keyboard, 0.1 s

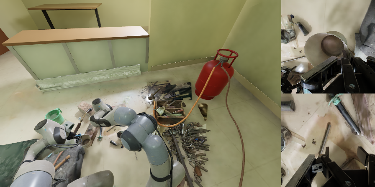R -363 981 573, -7 100 5, -88 -8 47, 62. L -486 877 339, 18 98 10, -90 20 -39, 7. Camera 1115, 0 71 71, 100 1 0

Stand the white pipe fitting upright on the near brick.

R> a20 r4 s12 i1 q3 j1 z26 L> a15 r3 s6 x7
